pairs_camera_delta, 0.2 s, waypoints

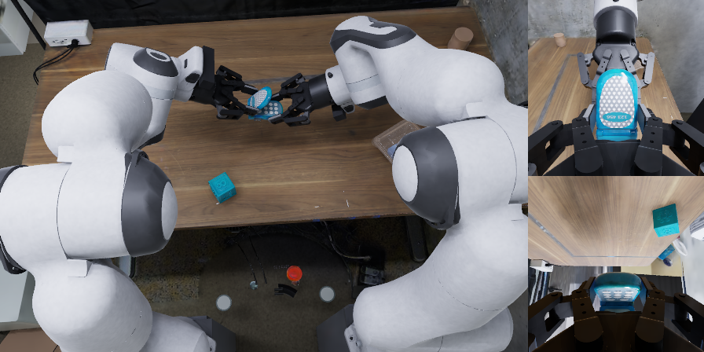R 26 -167 1029, -87 26 43, 7 91 -41, 48. L -30 -182 989, 86 16 48, 6 91 -41, 47. Camera 1085, -2 -40 -91

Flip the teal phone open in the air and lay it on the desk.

R: position x=-7 y=+5 z=+8 rotation rx=-0.8 ry=-8.4 rz=+3.2 grip=-40 | L: position x=-8 y=+0 z=-2 rotation rx=+0.8 ry=+8.5 rz=-4.3 grip=-40
